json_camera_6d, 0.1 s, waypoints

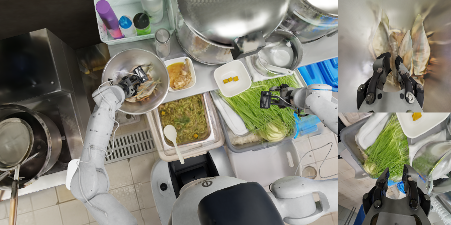R 448 -74 1113, -25 -13 96, 3 -99 -12, 36. L -153 -139 1200, 36 -39 85, 54 83 15, 11. Camera 1222, 0 -5 -100
{"right": {"position": [0.448, -0.074, 1.113], "rotation": [-0.968, 0.001, -0.253, 0.031, -0.992, -0.122], "gripper": 0.036}, "left": {"position": [-0.153, -0.139, 1.200], "rotation": [0.760, -0.407, -0.507, 0.541, 0.828, 0.146], "gripper": 0.011}}

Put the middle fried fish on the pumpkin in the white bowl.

{"right": {"position": [0.448, -0.075, 1.113], "rotation": [-0.968, -0.002, -0.253, 0.034, -0.992, -0.122], "gripper": 0.036}, "left": {"position": [-0.153, -0.138, 1.154], "rotation": [0.765, -0.412, -0.495, 0.537, 0.833, 0.135], "gripper": 0.007}}
